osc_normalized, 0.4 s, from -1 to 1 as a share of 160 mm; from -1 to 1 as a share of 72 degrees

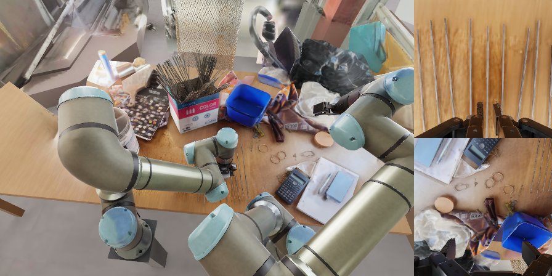R 380 -369 422, 50 0 -87, 0 100 0, 88. L 305 -32 38, 1 1 -100, -10 100 1, 15. Camera -156 16 997, 57 3 -82, 9 -100 3

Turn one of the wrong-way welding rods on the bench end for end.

[0.000, 0.000, 0.000, 0.000, 0.000, 0.000, -1.00, 0.009, 0.010, -0.010, 0.000, 0.000, 0.000, 0.66]
